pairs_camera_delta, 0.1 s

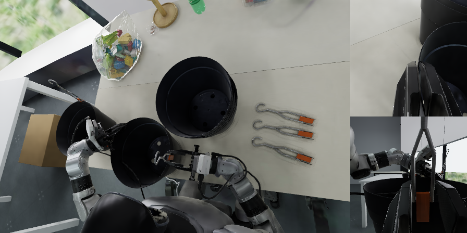R -14 120 586, -98 -18 5, 18 -97 17, 23. L -182 32 712, 84 -52 17, 49 61 -62, 3. Camera 718, -44 -24 -87

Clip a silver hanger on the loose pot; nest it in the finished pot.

R: position x=+2 y=+1 z=+9 rotation rx=-2.2 ry=+1.6 rz=+0.1 grip=-23 | L: position x=+0 y=+0 z=+0 grip=-3
